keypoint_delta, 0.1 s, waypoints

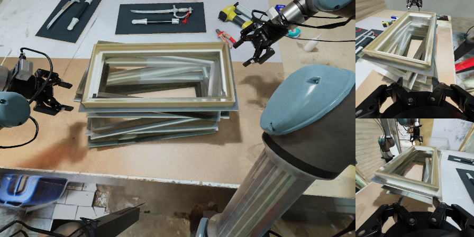R 226 533 474, -69 69 -21, -29 -1 96, 88. L -380 532 298, 53 83 16, 27 1 -96, 88. Camera 735, -2 93 38, 100 2 0

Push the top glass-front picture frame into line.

R500505500498497500499499501 L500504500502498500500499500
